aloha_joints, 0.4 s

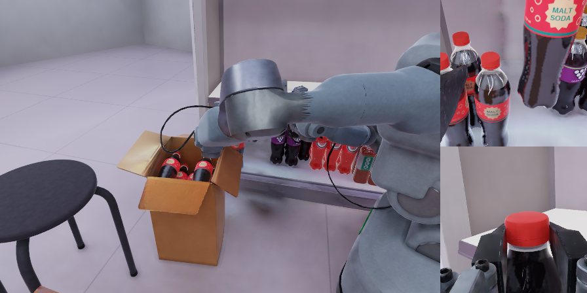R joints -44 82 -24 107 13 -19 76, 550 -64 422, 94 -34 9, -34 -94 -1, 28. L joints 148 35 -82 -89 -86 -22 33, 544 54 332, 32 -91 -25, -94 -34 5, 85. Camera 7 821 769, 55 -66 -51, -77 -64 0
[2.589, 0.619, -1.425, -1.562, -1.498, -0.380, 0.572, 0.84, -0.771, 1.436, -0.423, 1.868, 0.234, -0.327, 1.332, 0.28]

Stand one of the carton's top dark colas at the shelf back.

[2.344, 0.536, -1.355, -1.566, -1.453, 0.033, 0.677, 0.85, -0.878, 1.467, -0.400, 1.714, 0.119, -0.164, 1.380, 0.00]
